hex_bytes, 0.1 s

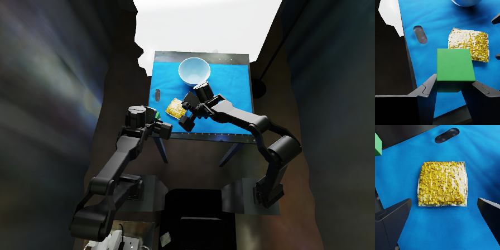R 8 829 393, -55 77 33, 53 1 85, 86. L -124 808 342, 24 70 68, 94 -1 -33, 24. Camera 878, 1 93 36, 100 -1 0

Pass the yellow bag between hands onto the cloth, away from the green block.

80D7FE888800800800007800800800800800800FFF
